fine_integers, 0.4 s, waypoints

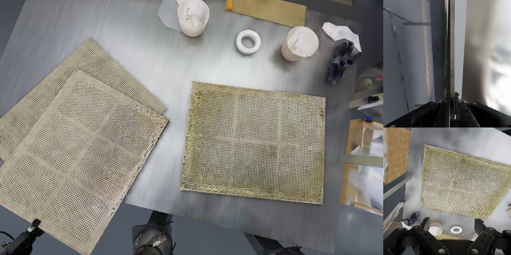R 372 -228 423, 47 13 -87, -29 96 -2, 88. L 16 746 16, 95 -31 0, 0 0 100, 9. Camera 435 231 686, 12 -2 -99, 20 -98 4
37234,-22779,42262,-3890,26026,776,8759,1579,74612,1619,13390,9782,9771,855

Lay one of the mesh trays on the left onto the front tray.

37236,-22780,42263,-3891,26025,775,8760,126,74957,1416,13369,9776,9774,3188
